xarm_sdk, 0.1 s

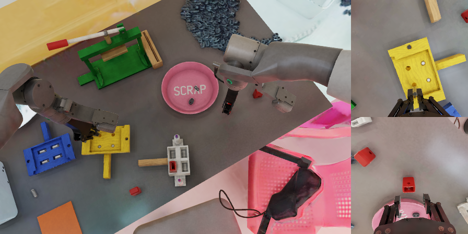R 422 -251 75, 0 1 -100, -75 66 1, 41. L 466 123 74, -13 -21 -97, -86 51 0, 7. Camera 168 -52 855, 32 -5 -95, -32 -95 -6
right.set_servo_cartesian([421.5, -250.8, 75.4, 179.6, 0.4, -131.3])
right.set_gripper_position(485)
left.set_servo_cartesian([466.0, 123.4, 74.0, -180.0, -14.2, -120.9])
left.set_gripper_position(87)

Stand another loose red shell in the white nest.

right.set_servo_cartesian([423.7, -254.8, 76.7, 180.0, -0.1, -132.1])
right.set_gripper_position(490)
left.set_servo_cartesian([466.0, 123.6, 74.0, -179.9, -14.1, -121.0])
left.set_gripper_position(0)
